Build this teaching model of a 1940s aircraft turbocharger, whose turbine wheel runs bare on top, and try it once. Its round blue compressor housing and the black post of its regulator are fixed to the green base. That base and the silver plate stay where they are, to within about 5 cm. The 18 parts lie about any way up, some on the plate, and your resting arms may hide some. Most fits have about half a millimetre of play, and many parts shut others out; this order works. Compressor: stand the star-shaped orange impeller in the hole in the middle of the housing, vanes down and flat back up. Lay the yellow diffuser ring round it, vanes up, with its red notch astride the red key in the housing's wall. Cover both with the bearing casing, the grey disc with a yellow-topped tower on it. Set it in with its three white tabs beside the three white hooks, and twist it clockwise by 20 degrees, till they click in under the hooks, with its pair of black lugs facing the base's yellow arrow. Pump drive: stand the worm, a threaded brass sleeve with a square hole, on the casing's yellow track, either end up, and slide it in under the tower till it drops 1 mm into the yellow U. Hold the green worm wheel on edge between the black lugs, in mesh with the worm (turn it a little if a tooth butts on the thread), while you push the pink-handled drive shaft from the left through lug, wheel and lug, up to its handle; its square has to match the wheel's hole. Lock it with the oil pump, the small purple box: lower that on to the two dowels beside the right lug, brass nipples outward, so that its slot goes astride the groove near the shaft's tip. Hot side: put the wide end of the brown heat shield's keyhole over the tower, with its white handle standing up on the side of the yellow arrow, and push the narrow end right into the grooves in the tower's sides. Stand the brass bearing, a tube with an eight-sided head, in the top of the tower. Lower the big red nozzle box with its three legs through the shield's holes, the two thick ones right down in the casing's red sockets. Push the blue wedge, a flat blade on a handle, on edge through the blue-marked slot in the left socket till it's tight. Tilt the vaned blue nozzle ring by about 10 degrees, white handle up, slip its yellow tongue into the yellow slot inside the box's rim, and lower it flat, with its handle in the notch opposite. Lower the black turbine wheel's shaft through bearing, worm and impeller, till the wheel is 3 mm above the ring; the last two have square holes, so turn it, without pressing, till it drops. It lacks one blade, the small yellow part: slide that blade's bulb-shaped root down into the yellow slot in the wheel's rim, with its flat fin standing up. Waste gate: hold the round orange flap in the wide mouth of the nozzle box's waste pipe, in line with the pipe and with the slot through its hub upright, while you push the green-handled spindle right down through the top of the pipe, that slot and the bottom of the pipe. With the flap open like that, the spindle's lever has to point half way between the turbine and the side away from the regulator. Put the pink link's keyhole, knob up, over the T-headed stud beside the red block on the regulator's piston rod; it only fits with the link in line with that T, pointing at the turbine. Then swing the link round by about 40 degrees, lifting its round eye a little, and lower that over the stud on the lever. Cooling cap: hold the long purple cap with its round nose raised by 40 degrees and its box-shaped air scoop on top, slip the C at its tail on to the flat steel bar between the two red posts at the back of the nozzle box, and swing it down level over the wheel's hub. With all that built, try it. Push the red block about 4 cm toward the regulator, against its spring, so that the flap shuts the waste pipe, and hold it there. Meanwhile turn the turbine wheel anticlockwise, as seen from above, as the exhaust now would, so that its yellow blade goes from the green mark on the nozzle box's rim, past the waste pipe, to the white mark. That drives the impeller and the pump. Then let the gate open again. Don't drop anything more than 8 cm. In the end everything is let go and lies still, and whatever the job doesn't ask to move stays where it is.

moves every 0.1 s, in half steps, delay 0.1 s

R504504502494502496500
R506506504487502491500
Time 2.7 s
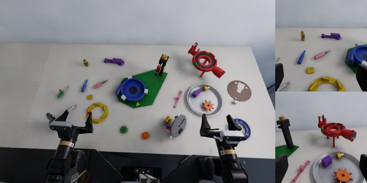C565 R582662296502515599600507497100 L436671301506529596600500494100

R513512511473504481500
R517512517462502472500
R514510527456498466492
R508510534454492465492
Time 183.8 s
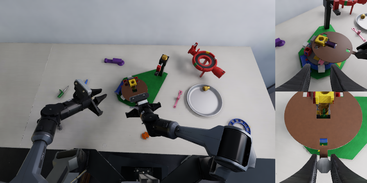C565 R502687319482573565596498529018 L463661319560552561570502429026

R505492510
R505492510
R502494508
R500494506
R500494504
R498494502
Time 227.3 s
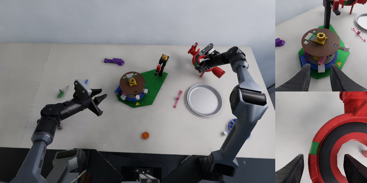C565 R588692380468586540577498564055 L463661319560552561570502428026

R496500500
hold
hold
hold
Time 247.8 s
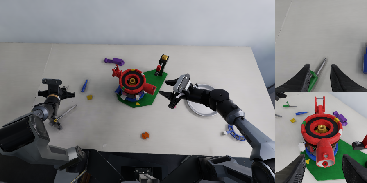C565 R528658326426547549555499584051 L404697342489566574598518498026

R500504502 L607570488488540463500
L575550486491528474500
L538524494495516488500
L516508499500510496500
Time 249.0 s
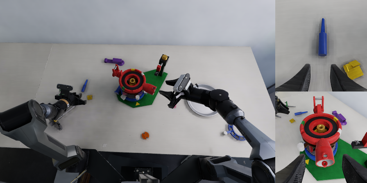C565 R528659327427547549555499583051 L417708338513572568598500481026

L504496504
L502498502
hold
hold
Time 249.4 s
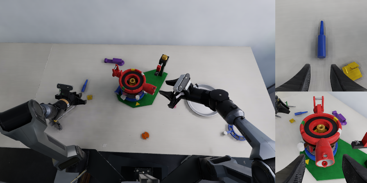C565 R528659327427547549555499583051 L417707339513571569598501480026

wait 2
L503510514
L506520530502500500500
L506530544
L507534552
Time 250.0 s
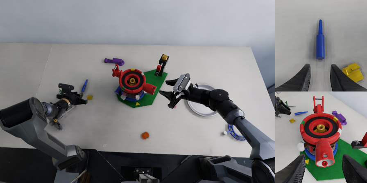C565 R528659327427547549555499583051 L418711342514572568598500479026

L506528540502498498500
L506520528
L503508516
L503502510
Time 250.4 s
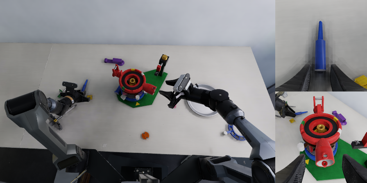C565 R528659327427547549555499583051 L420716346515572568598499479026

L500498508
L498496508
L498496506
L498496506
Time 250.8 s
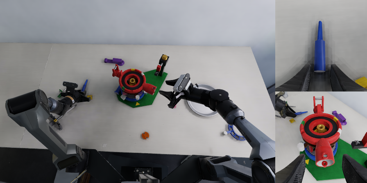C565 R528659327427547549555499583051 L420716346515571568598499479026

L500498506
L500498504
hold
hold
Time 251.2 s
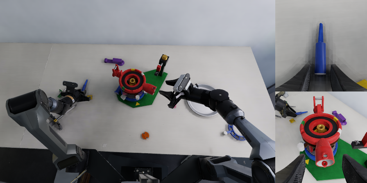C565 R528659327427547549555499583051 L420715347514571569598500480026

hold
L500500500500502500480
L500500500500502500480
L500500500500500500492
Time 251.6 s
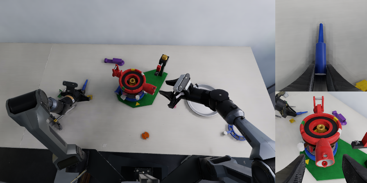C565 R528659327427547549555499583051 L420715347514571569598500480014

L500500500498502500493
L500500498498502500493
L500500498498500500493
hold
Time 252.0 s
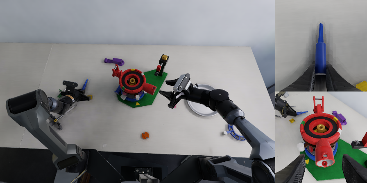C565 R528659327427547549555499583051 L420715347515571569598500479014

hold
hold
hold
L498492494
L498486492496498498490
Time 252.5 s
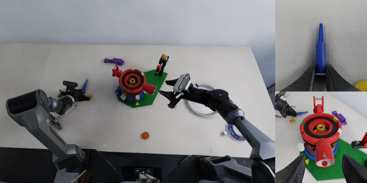C565 R528659327427547549555499583051 L420715347515572568598499480014

L514462499504512508490
L532440506513528515490
L561426519534556536490
L588424527549576551490
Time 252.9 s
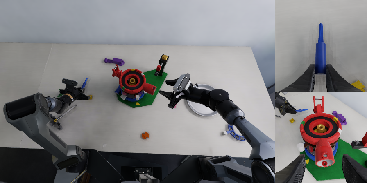C565 R528659327427547549555499583051 L422708348517569570595508469014

L607434522558588561490
L613440518562588561490
L616464501561584559490
L620486491559582557490
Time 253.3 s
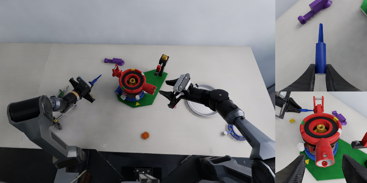C565 R528659327427547549555499583051 L439699351535554576558551437014

L609510482547568547490
L599524478534554538490
L569524482515530517490
L545520487502512502490
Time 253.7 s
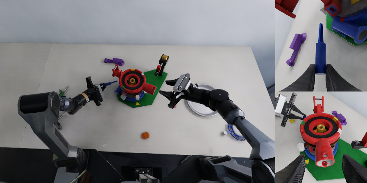C565 R528659327427547549555499583051 L456702349550548572520574436014

L522512493496502494490
L510506495498498494490
L504502498
L504502498
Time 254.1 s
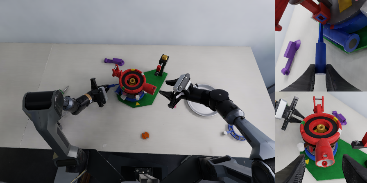C565 R528659327427547549555499583051 L458703348551549571520573435014

L504502498
L506502498
L504500498
hold
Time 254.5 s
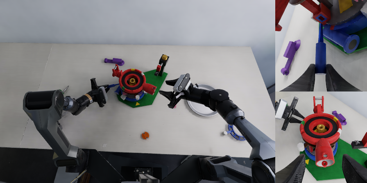C565 R528659327427547549555499583051 L458703348551548571521573435014

hold
hold
hold
L506502502
L510504503496500500490
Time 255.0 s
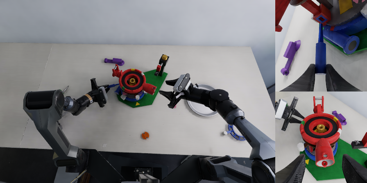C565 R528659327427547549555499583051 L458703348551548571522573435014

L512502505
L508500506500500500490
L507498510
L505498512
